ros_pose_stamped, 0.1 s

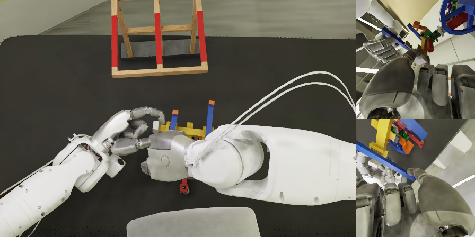R 325 64 257, 25 6 -97, -27 -95 -13, 9, tips -44 -83 192, -43 -98 193, -28 -73 100, -8 -77 94, 10 -85 84. L 411 78 226, -6 -100 -2, 100 -6 -2, 14, tips -45 82 191, -45 104 190, -28 77 99, -7 79 94, 11 85 83. Camera 170 35 1015, 32 1 -95, 2 -100 0
right_pose: {position: {x: 0.3252, y: 0.0637, z: 0.2568}, orientation: {x: -0.981, y: 0.143, z: -0.122, w: 0.046}}
right_gripper: {position: 0.0089}
right_thumb: {thumb_x: -0.0439, thumb_y: -0.0829, thumb_z: 0.1919}
right_index: {index_x: -0.0426, index_y: -0.0980, index_z: 0.1931}
right_middle: {middle_x: -0.0282, middle_y: -0.0732, middle_z: 0.0996}
right_ring: {ring_x: -0.0083, ring_y: -0.0771, ring_z: 0.0940}
right_little: {little_x: 0.0101, little_y: -0.0846, little_z: 0.0840}
left_pose: {position: {x: 0.4110, y: 0.0776, z: 0.2262}, orientation: {x: 0.514, y: 0.495, z: -0.515, w: 0.475}}
left_gripper: {position: 0.0137}
left_thumb: {thumb_x: -0.0451, thumb_y: 0.0818, thumb_z: 0.1906}
left_index: {index_x: -0.0454, index_y: 0.1039, index_z: 0.1896}
left_middle: {middle_x: -0.0282, middle_y: 0.0766, middle_z: 0.0990}
left_ring: {ring_x: -0.0074, ring_y: 0.0790, ring_z: 0.0939}
left_little: {little_x: 0.0111, little_y: 0.0854, little_z: 0.0834}

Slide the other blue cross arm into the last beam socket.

right_pose: {position: {x: 0.3254, y: 0.0638, z: 0.2538}, orientation: {x: -0.981, y: 0.139, z: -0.125, w: 0.048}}
right_gripper: {position: 0.0000}
right_thumb: {thumb_x: -0.0441, thumb_y: -0.0824, thumb_z: 0.1922}
right_index: {index_x: -0.0426, index_y: -0.0981, index_z: 0.1932}
right_middle: {middle_x: -0.0283, middle_y: -0.0733, middle_z: 0.0995}
left_pose: {position: {x: 0.4110, y: 0.0778, z: 0.2263}, orientation: {x: 0.514, y: 0.496, z: -0.514, w: 0.475}}
left_gripper: {position: 0.0000}
left_thumb: {thumb_x: -0.0456, thumb_y: 0.0810, thumb_z: 0.1910}
left_middle: {middle_x: -0.0281, middle_y: 0.0766, middle_z: 0.0991}
left_ring: {ring_x: -0.0075, ring_y: 0.0791, ring_z: 0.0938}
